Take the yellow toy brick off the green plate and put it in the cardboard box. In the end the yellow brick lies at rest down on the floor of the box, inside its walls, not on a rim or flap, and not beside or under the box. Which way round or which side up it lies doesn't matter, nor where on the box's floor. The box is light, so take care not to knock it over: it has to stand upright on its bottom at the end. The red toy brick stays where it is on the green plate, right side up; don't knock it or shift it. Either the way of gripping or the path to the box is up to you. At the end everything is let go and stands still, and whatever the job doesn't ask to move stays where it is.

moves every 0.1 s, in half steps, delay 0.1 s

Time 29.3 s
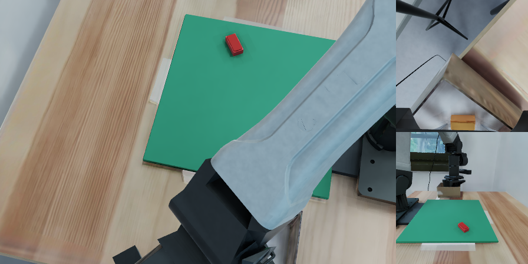C565 R516651282502600500451501587044

R474368480494500507500
R472346479491500512500
R472334479488500516500
R473382482488500516500
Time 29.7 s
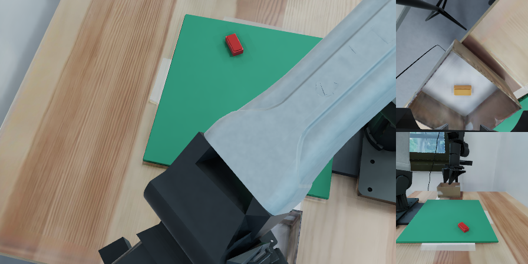C565 R516633282507600503451500587044

R479434483488500516500
R490470492494500509500
R495476497494500507500
R495476495494500507500
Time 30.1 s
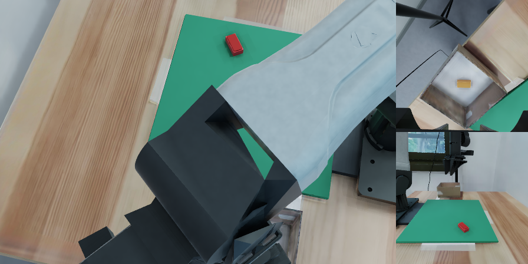C565 R514625280503600500451501587044

R495476495494500507500
R495476497494500507500
R495480495494500507500
R497488497
R498496500
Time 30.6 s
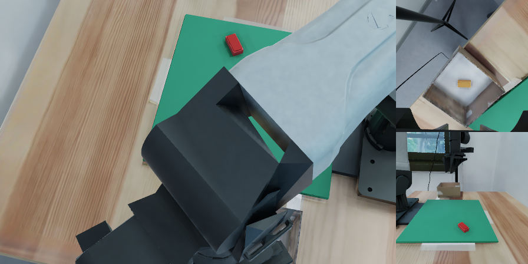C565 R513622280500600498451501587044

hold
hold
hold
hold
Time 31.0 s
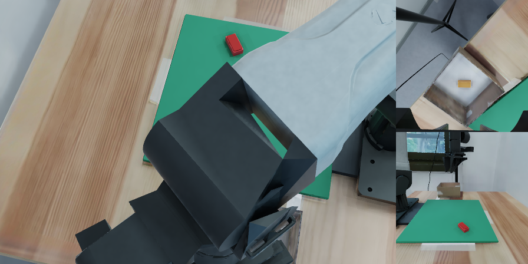C565 R513622280499600498451502587044

hold
hold
hold
hold
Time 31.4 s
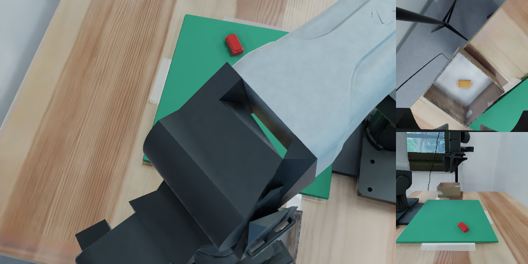C565 R513622280499600498451502587044

hold
hold
hold
hold
